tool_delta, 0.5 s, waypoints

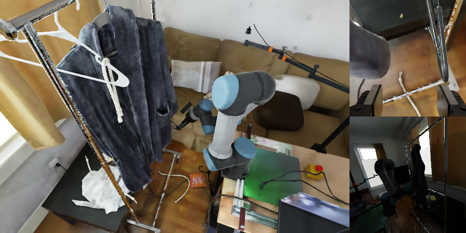R 52 975 828, -44 86 24, 56 6 82, 42. Camera 1780, 0 74 68, 100 0 0

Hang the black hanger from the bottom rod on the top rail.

R470554579506525482501
